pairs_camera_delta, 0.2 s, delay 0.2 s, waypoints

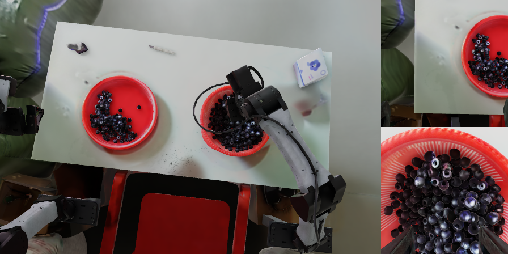R 153 -57 939, -4 -2 100, 98 -21 4, 57. L -431 -41 771, 3 -31 95, 100 8 -1, 98. Camera 1060, 0 -17 -98

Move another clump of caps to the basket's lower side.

R: position x=+30 y=+35 z=+2 rotation rx=-3.5 ry=+1.2 rz=+2.8 grip=-1 | L: position x=+0 y=+0 z=+0
